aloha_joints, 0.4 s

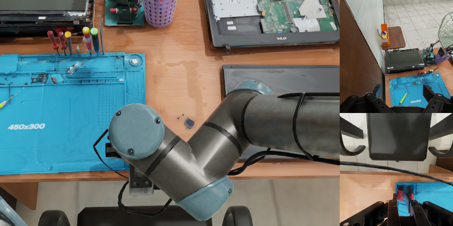R joints 139 -73 123 -150 -100 47, 276 43 29, 24 0 -97, -1 100 0, 22. L joints -48 -50 -109 -85 66 -137, 378 413 459, 55 -4 -83, -12 -99 -3, 88. Camera -11 22 835, 42 -5 -90, -3 -100 4
[-0.845, -0.881, -1.902, -1.489, 1.160, -2.383, 1.00, 2.423, -1.266, 2.153, -2.621, -1.752, 0.823, 0.26]

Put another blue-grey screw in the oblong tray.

[-0.845, -0.881, -1.902, -1.489, 1.160, -2.383, 1.00, 2.266, -1.323, 2.123, -2.484, -1.665, 1.231, 0.16]
